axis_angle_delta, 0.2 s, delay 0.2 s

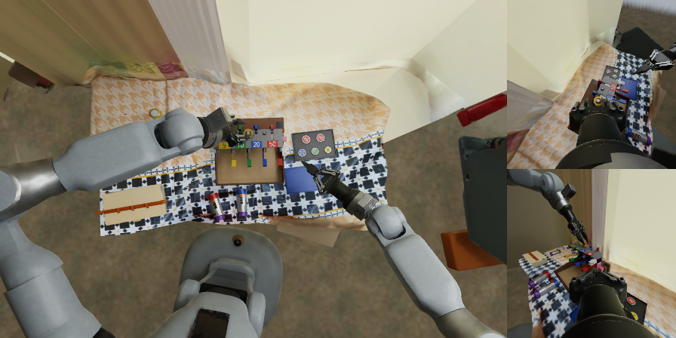R 506 -176 186, 49 80 -34, 85 -53 0, 0. L 575 20 214, 33 -43 -84, -81 -59 -2, 44. Camera 364 -40 1082, 10 2 -99, 18 -98 0

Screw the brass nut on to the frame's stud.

right position: 0.0 0.0 0.0; rotation: -0.35 0.91 -0.24 0.1
left position: -0.8 -0.6 -0.3; rotation: -0.01 0.01 1.00 29.0; gripper: 4.3
